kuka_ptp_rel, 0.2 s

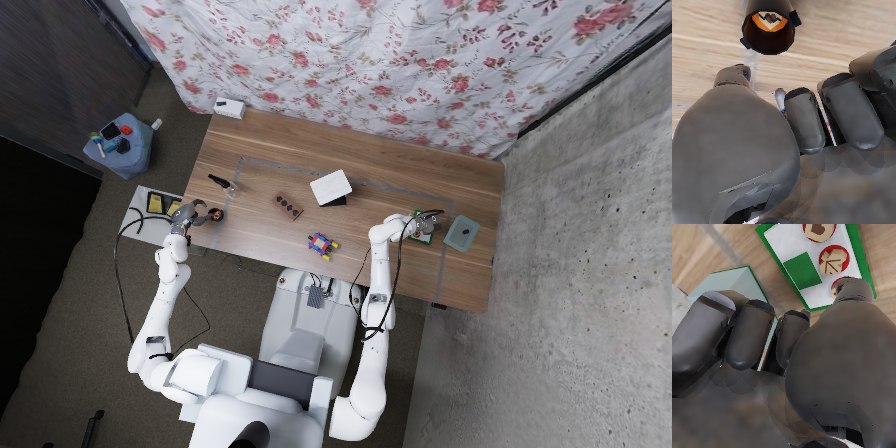R joints -17 -9 -22 -57 -91 -66 55, 653 -389 84, 1 -5 -100, -31 95 -6, 40, tips -29 -145 236, -27 -194 235, 0 -139 141, 17 -145 132, 34 -150 121. L joints 86 45 -25 -119 27 36 -27, 463 524 114, 26 -23 -94, 59 81 -3, 36, tips -43 146 235, -42 192 234, -8 139 139, 10 147 132, 30 150 125. Camera 310 -83 1305, 19 5 -98, 25 -97 0

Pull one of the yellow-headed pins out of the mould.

R: PTP_REL {A1 -0.24, A2 -0.14, A3 -0.01, A4 -0.50, A5 -0.17, A6 0.16, A7 0.36}
R: GRIP(43.2)
L: GRIP(38.7)
